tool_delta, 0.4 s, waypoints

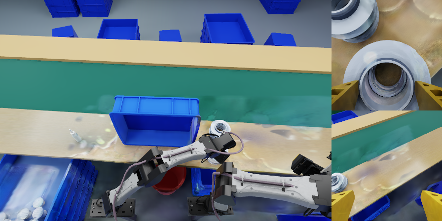R 490 598 186, 47 51 72, 82 3 -57, 82. L 260 893 364, 37 86 34, 67 0 -74, 68. Camera 974, 0 82 57, 100 1 0

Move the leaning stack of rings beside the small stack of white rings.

R500500500500500500499 L497500513500498501498
